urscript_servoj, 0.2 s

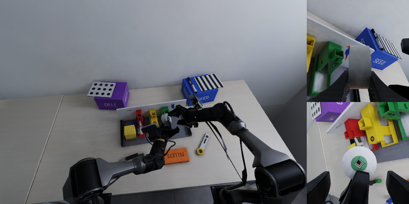R joints 12 83 -59 57 49 1, 317 -90 236, 33 71 -62, -18 -60 -78, 72. L joints -69 103 -54 -73 -48 6, 308 -46 200, 91 -32 -27, -9 -79 61, 24. Camera -77 17 874, 62 -1 -79, -6 -100 -3
servoj([0.2179, 1.4536, -1.0268, 0.9912, 0.8617, 0.0204]) # right
rq_move(72) # right
servoj([-1.1985, 1.7897, -0.9475, -1.2654, -0.8457, 0.1089]) # left
rq_move(194) # left

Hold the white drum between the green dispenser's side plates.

servoj([0.2128, 1.4505, -1.0290, 0.9806, 0.8709, 0.0248]) # right
rq_move(69) # right
rq_move(255) # left
